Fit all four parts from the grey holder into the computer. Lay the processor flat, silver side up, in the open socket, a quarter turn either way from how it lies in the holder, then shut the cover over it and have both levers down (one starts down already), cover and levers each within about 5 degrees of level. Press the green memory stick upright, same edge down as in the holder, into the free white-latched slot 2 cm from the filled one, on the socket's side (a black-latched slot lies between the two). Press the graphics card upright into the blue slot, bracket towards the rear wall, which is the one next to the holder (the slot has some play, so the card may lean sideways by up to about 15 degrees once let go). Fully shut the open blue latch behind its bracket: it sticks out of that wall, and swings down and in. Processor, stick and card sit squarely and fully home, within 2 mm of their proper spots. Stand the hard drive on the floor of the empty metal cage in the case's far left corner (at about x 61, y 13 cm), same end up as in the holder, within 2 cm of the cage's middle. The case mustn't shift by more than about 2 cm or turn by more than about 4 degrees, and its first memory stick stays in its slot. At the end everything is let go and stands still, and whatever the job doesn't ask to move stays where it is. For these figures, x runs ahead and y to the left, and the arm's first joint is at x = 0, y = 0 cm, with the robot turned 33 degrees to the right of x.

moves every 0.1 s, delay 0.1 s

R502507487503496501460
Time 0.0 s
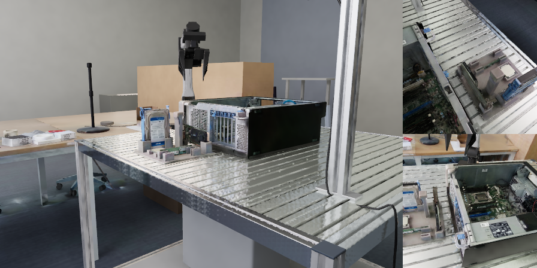C511 R492504579508565424401498488074

R503514474507492503460
R504516476507492503473
R503524473510491503495
R503523470511489503506
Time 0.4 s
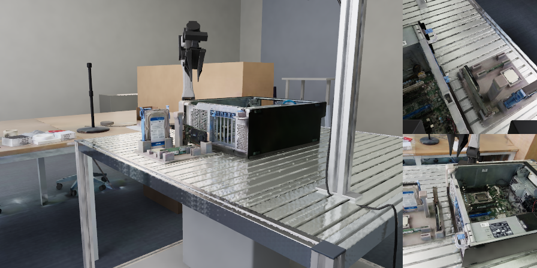C511 R493505573511568427402496482029

R503522465510488503500
R503527465511487504500
R503529465511486504500
R503527465510486503500
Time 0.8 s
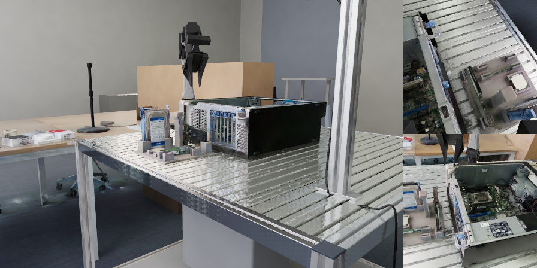C511 R494511562516575436404495471032

R502530466510486503500
R502532466510485503500
R502532468509486502500
R502537469508486502500
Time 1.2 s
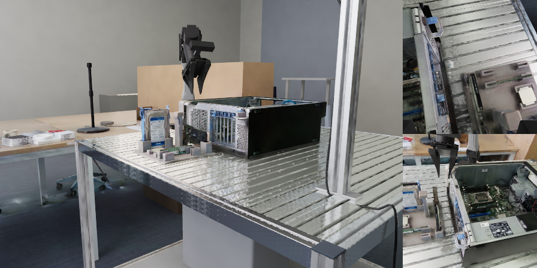C511 R495517550521581445410495458032

R501539472508487502500
R501539475508488502500
R500533484506491501500
R499531489505493501500
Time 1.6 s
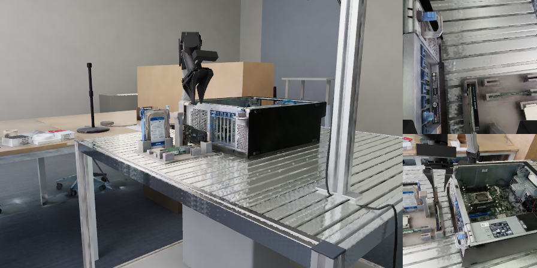C511 R496526541526585454416496446032

R498528493505495501500
R498528492505496500500
R497530494506497500500
R497530496506498500500
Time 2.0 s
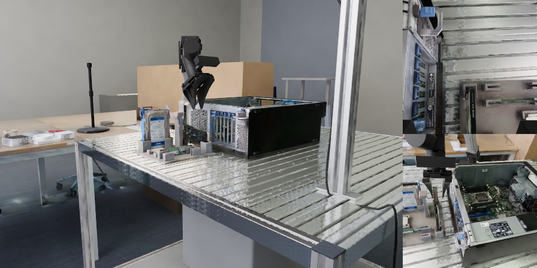C511 R496530537527585456419496442032

R497527498506498500500
R498525498506498500500
R498524497505499500500
R498525498505499500500
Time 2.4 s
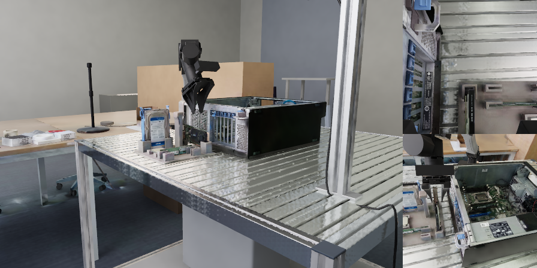C511 R496534536528586458420497440032

R497524499505499500500
R497522499505499500500
R498520499505500500500
R498518500505500500500
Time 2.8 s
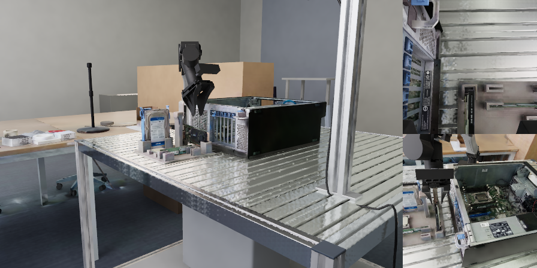C511 R496536535528587459421497439032

R498517501505500500500
R498517502505500500500
R498516502504500499500
R498511502
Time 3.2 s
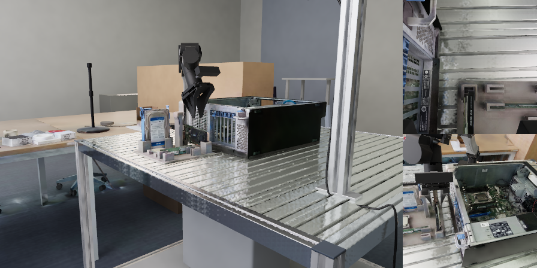C511 R495538535528588461421498439032

R499505502
R500504502
R501504502
R501504502
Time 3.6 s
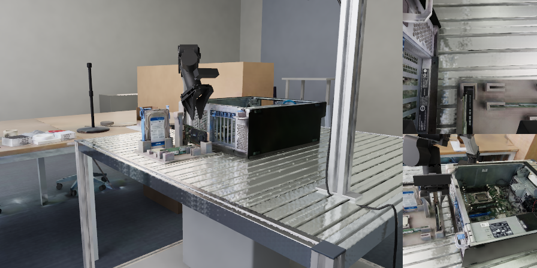C511 R495539535529588462421499439032

R501504502
R501502501
hold
hold
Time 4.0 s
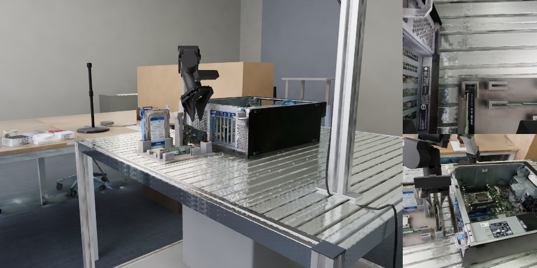C511 R495540536529588463421500439032

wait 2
R506506494
R511512489
R512515487500501501500
R512516489
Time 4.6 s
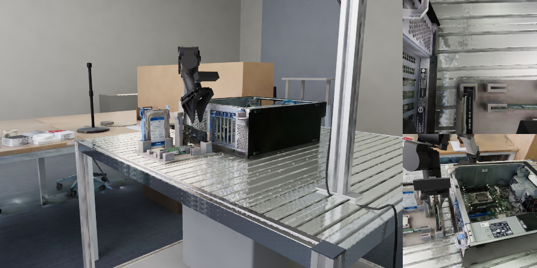C511 R495543534529588463421500439032

R511510490
R507505491498502501500
R504507495499503501500
R503508497500503501500
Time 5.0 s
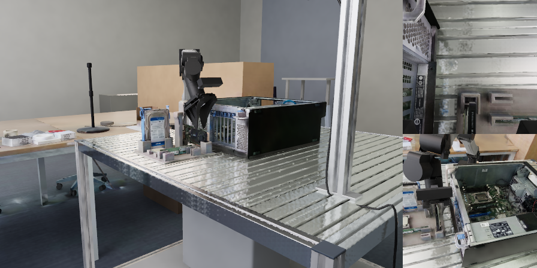C511 R498547531530588462421500438032

R502510500502503501500
R503512502502502501500
R503511501
R502512503503502501500
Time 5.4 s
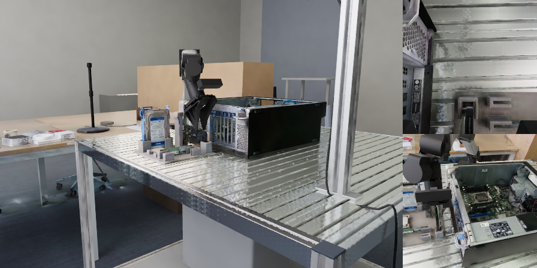C511 R498549530530587461421499439032

R502510502502502502500
R502509501
R502509502502502502500
R502507502
